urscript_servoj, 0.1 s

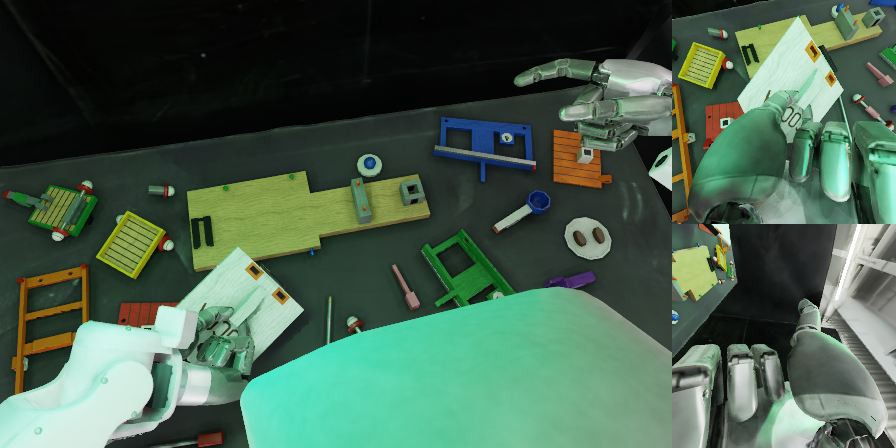R joints 38 -68 59 88 -26 33 -17, 480 -247 313, -7 99 -13, -83 1 56, 95, tips -61 -42 198, -63 -158 198, -25 -78 97, -5 -81 91, 14 -86 82. L joints 28 -70 36 119 105 -50 13, 355 168 101, 78 -45 -44, -63 -55 -54, 14, tips -43 83 193, -43 105 193, -27 76 99, -5 78 94, 13 84 84. Camera 159 60 799, 41 -7 -91, -17 -98 0
servoj([0.6686, -1.1810, 1.0224, 1.5311, -0.4462, 0.5808, -0.2976]) # right
rq_move(0) # right
set_thumb([-0.061, -0.042, 0.198]) # right
set_index([-0.063, -0.158, 0.198]) # right
set_middle([-0.025, -0.078, 0.097]) # right
set_ring([-0.005, -0.081, 0.091]) # right
set_little([0.014, -0.086, 0.082]) # right
servoj([0.4936, -1.2247, 0.6361, 2.0796, 1.8264, -0.8680, 0.2309]) # left
rq_move(217) # left
set_thumb([-0.043, 0.083, 0.193]) # left
set_index([-0.043, 0.105, 0.193]) # left
set_middle([-0.027, 0.076, 0.099]) # left
set_ring([-0.005, 0.078, 0.094]) # left
set_little([0.013, 0.084, 0.084]) # left

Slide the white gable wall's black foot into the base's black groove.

servoj([0.5829, -1.2546, 0.5432, 2.0873, 1.6342, -0.8649, 0.1293]) # left
rq_move(255) # left
